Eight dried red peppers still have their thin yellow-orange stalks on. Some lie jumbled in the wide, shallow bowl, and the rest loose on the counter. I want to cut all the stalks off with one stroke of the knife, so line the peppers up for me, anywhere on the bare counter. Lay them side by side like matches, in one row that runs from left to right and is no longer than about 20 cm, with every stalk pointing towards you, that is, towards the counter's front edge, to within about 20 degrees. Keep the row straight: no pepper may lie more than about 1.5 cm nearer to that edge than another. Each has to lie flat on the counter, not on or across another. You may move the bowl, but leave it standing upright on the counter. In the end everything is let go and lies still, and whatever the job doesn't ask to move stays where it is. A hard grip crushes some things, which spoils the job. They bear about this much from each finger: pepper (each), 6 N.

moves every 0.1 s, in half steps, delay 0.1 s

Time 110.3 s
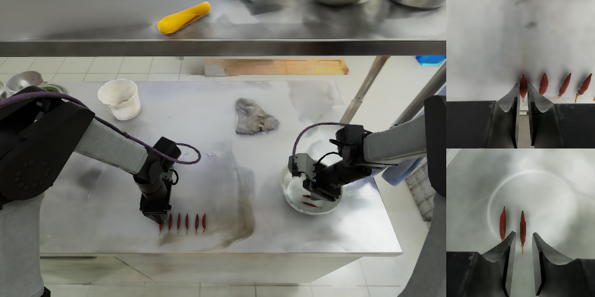C555 R563670326456589512527500596020 L453673311500600500600500498009

R502502500 L500500500498498502512
R500506500 L500500500498498502512
R502508500 L500500500498500502508
R502508502498500500500 L497500493
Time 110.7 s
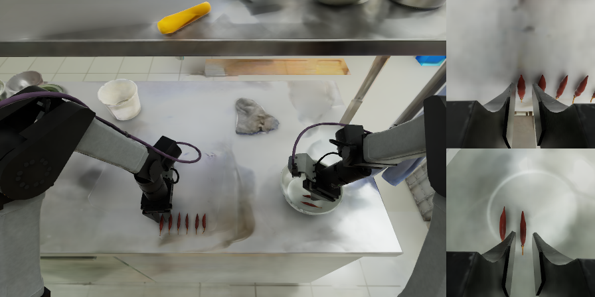C555 R563670325456589512527501596020 L454673312500600501600500499020

R501506506 L496500491
R501506506 L495500493
R500506500 L495500493
R501506496498498500500 L495500493
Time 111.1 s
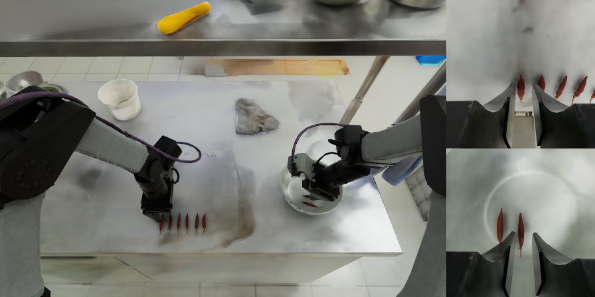C555 R563671326456589511527501596020 L454673312500600500600500499020

R500504498 L497498493
R502504498 L497498495
R501502496
R501502496
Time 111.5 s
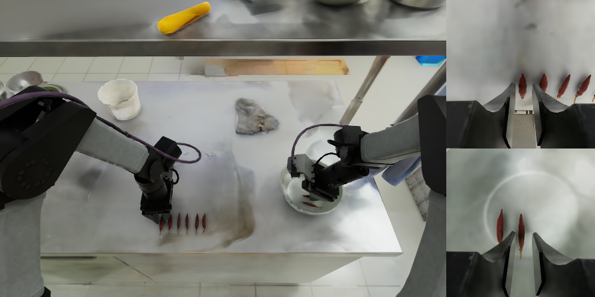C555 R563672326456589511526501597020 L454673311499600499600501499020

R501502496
R501502496
R501502496
R501502496
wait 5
R500500498500500502487 L503488505
R500500498500500502487 L506478509
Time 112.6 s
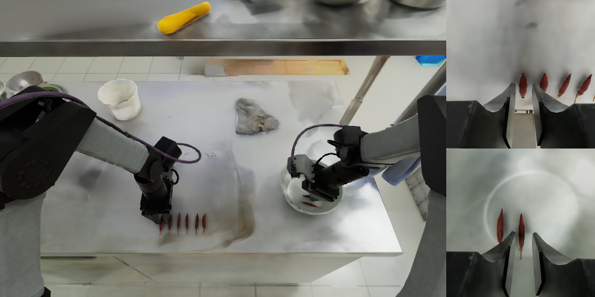C555 R563672326456589511526501597018 L454673311499600499600501499020

R501500496500500502493 L511444517
L517414528
L496384522
L475364511
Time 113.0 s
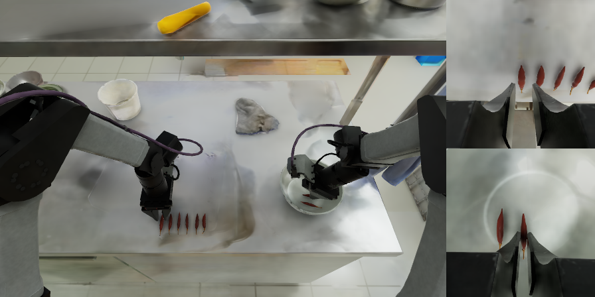C555 R563672326456589511525501597008 L455667313498600498600502499020

R496496497 L427382489
R496490499500502500500 L384406480
R498480502502502500500 L357448469
R500470502506504501500 L351476459493504503500
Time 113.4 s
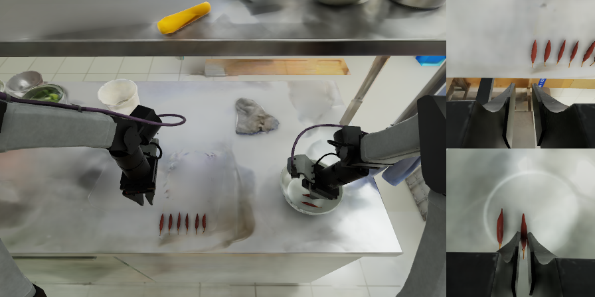C555 R563672326456589511525501597008 L445650315500600502600499502020

R500458502508506502500 L388490467496508501500
R499446504510506500500 L424492480500512500500
R500436512514508501500 L465492493502512500500
R499432516514508501500 L483492494502510500500
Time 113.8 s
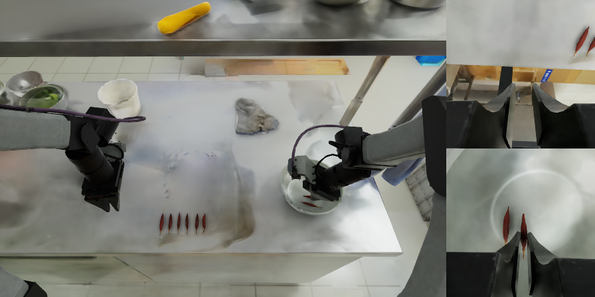C555 R563670325456589512525500597008 L428648311499600498600501503020

R500448510510508500500 L491494496502506500500
R498462508508508502500 L491494496
R500476502504506501500 L493494496
R500478502504506501500 L493494496
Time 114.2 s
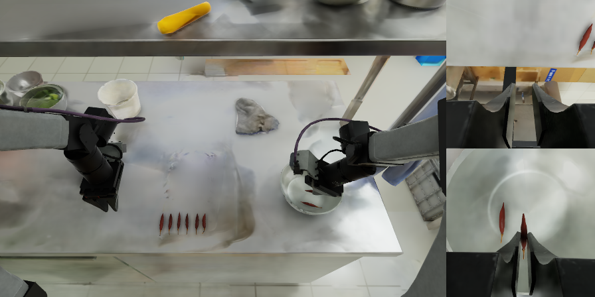C555 R563665326457589516527496596008 L427648311499600498600501500020

R500476508504506501500 L495494495
R500476508504506501500 L495494495
R500478508504504501500 L498496498
R499484506
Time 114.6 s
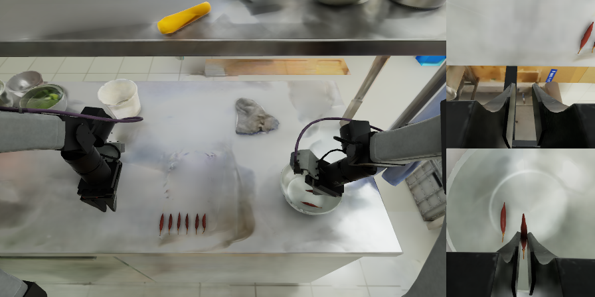C555 R563664326457589517528495596008 L426647311500600499600500499020

R500494500
hold
hold
hold
